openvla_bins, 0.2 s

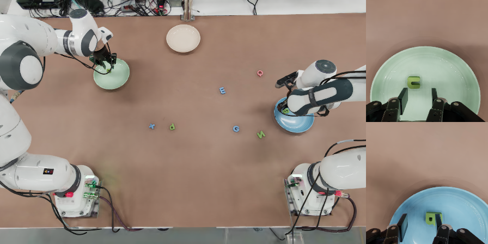R 509 -72 1089, 2 35 93, 88 -45 15, 42. L -402 -299 1176, 1 33 94, 100 -8 2, 36. Camera 1057, -1 -34 -94

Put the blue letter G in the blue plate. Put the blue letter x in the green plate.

84 141 122 128 126 124 155 155 160 114 127 132 136 129
